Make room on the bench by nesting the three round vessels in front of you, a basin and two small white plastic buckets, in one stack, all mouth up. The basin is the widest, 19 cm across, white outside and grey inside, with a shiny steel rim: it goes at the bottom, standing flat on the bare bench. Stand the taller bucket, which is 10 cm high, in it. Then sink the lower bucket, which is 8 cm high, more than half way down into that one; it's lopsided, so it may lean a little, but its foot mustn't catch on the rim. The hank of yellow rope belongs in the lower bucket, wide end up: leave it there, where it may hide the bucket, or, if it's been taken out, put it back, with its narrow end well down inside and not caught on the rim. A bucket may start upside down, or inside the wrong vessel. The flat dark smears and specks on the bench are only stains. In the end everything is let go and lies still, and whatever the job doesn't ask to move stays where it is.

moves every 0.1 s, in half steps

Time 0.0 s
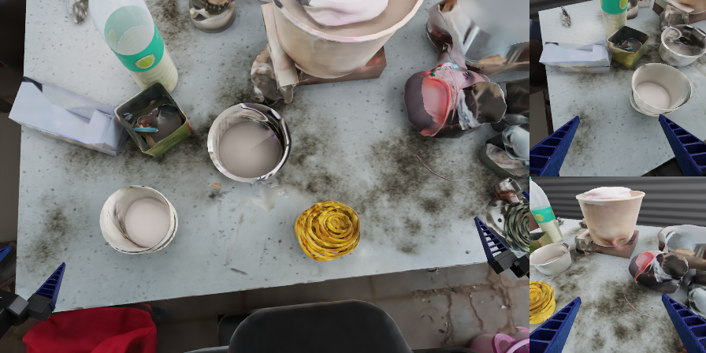C578 R606668272457529585589500545104e611618155 L399669249523559577596499473103e410626137

L505504507498502498500e491502505
L520516520495508491500e470508523
L539532538487514485500e443514549
L553544551480518482500e425514575
L561550556473522485500e416508599
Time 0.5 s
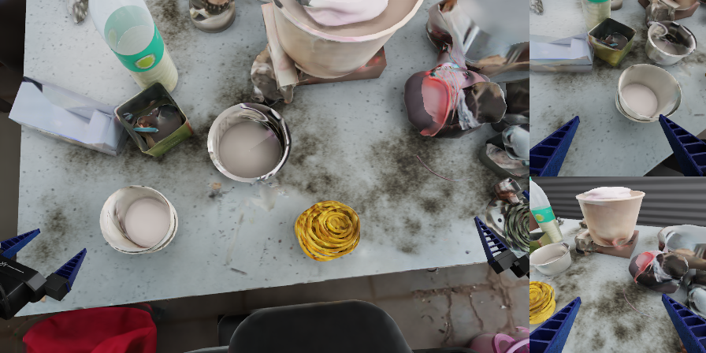C578 R606668272457529585589500545104e611618155 L408676257537565567592485464103e399627149

L557550554467522491500e421496615
L544546548464520501500e432480624
L524536542465516513500e448466622
L505526535468510519500e468456609
L489514529474504522500e482452589
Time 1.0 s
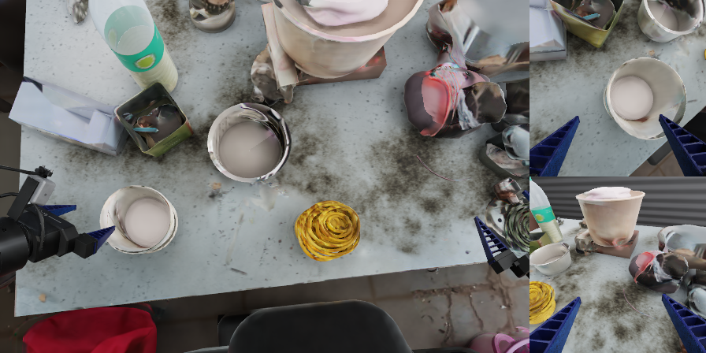C578 R606668272457529585589500545104e611618155 L415686268539584538588478459103e385621177

L480506520482500520500e492458566
L485502513491500515500e499474536
L494502503495500506500e499490514
hold
hold
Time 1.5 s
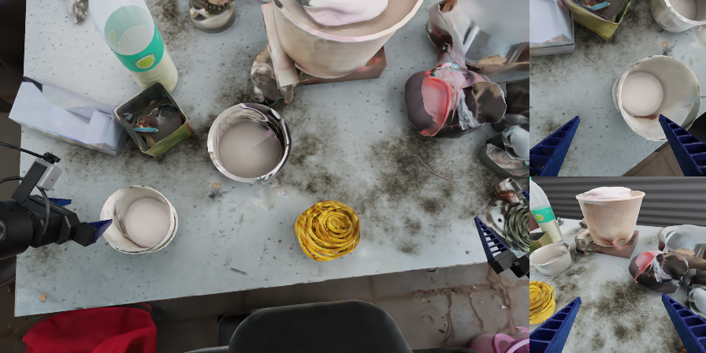C578 R606668272457529585589500545104e611618155 L413686270532589532590483460103e384616186

hold
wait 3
L502510504500500500467
L505522509500500500467
L505520509500500500479
L507520507500500500467
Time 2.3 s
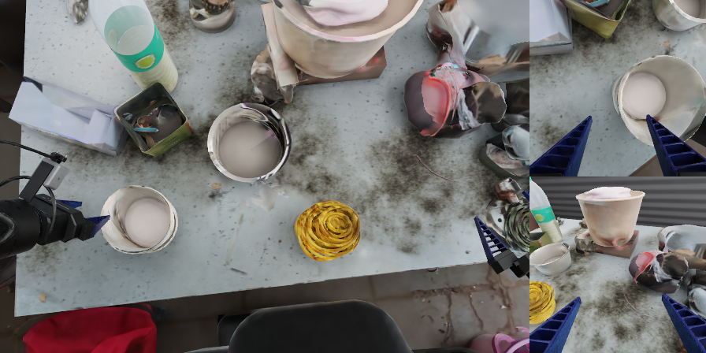C578 R606668272457529585589500545104e611618155 L414690272532589532590483460065e384614188

L507522511500500500471
L506516505500500500483
L503516506
L509522509
L509522507
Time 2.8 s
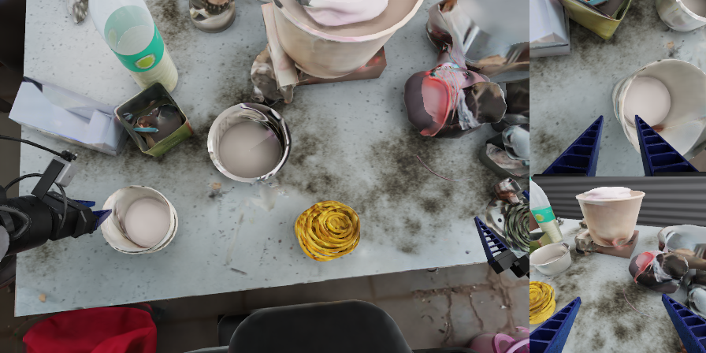C578 R606668272457529585589500545104e611618155 L415695274531589532590483460042e385610192

L509522507
L509524509
L506520505
L498510500498498500460
L498504500500498500460
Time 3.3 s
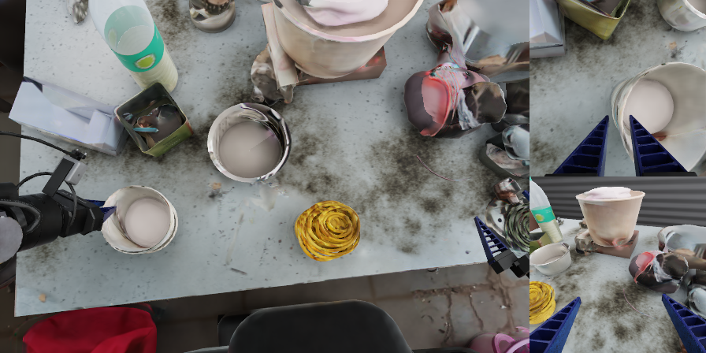C578 R606668272457529585589500545104e611618155 L417699275531589532590483460018e386605197

L498502500500500500473
L502502498500500500492
hold
hold
hold
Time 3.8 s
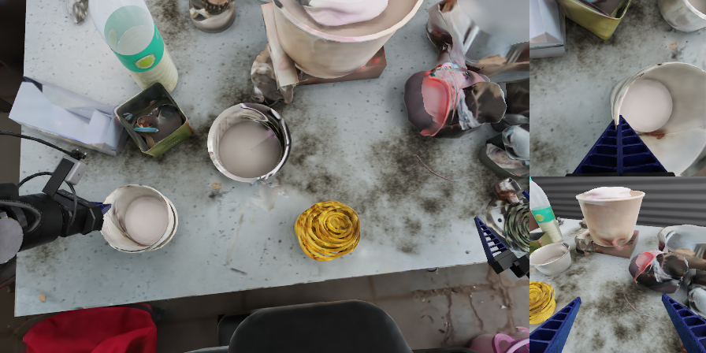C578 R606668272457529585589500545104e611618155 L417699275531589532590483461002e386605196

L498478500
L498454500
L503426506
L505416507
L505426509
